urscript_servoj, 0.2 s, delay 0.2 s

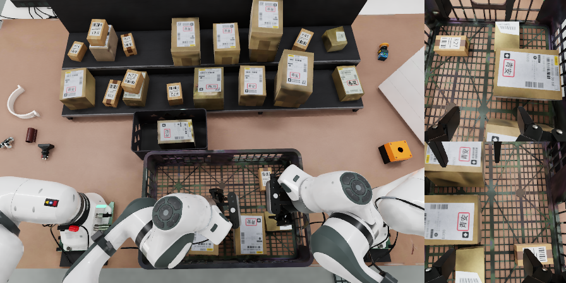R joints 30 -75 71 -167 81 114 -51, 6 -154 184, 2 32 -95, 100 -1 2, 89. L joints -9 -71 -87 -142 -90 123 44, -23 -11 177, 6 -41 -91, -100 -8 -3, 77. Camera -90 32 1040, 34 0 -94, -1 -100 -1
servoj([0.5302, -1.3125, 1.2305, -2.9098, 1.4068, 1.9958, -0.8834]) # right
rq_move(2) # right
servoj([-0.1577, -1.2374, -1.5147, -2.4701, -1.5749, 2.1394, 0.7694]) # left
rq_move(35) # left

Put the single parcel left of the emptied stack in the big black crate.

servoj([-0.0026, -1.0896, 1.1247, -2.7318, 1.2362, 1.9558, -1.2664]) # right
rq_move(0) # right
servoj([0.0772, -1.1550, -1.4749, -2.5010, -1.5088, 2.0801, 0.8570]) # left
rq_move(29) # left
